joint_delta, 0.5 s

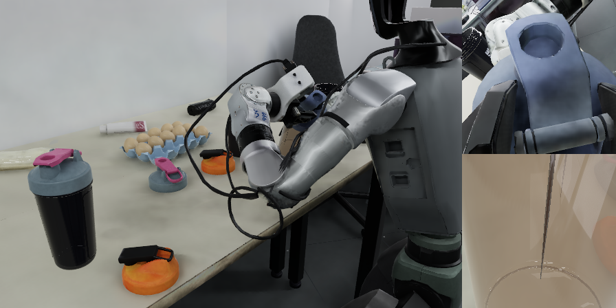R joints -26 -36 12 3 6 -21 73, 260 -54 76, 11 91 -40, 86 11 50, 82. L joints -35 53 -11 -22 -32 -9 -68, 192 13 196, -16 -97 -18, -77 24 -60, 41. Camera -230 706 411, 63 -68 -37, -73 -68 0

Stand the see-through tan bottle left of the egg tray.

R541462478579535433460500 L670616689433419533550459
